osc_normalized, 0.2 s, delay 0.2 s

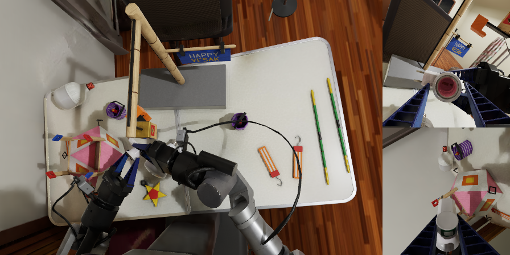R 301 98 235, 37 89 -28, -52 -5 -85, 32. L 276 109 250, 90 -44 0, -36 -73 58, 63. Camera 284 -201 903, 11 19 -98, 0 -98 -19

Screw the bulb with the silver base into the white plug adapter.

[0.000, 0.000, 0.000, 0.000, 0.000, 0.000, 1.00, -0.126, 0.056, -0.006, 0.004, 0.001, -0.002, -0.31]
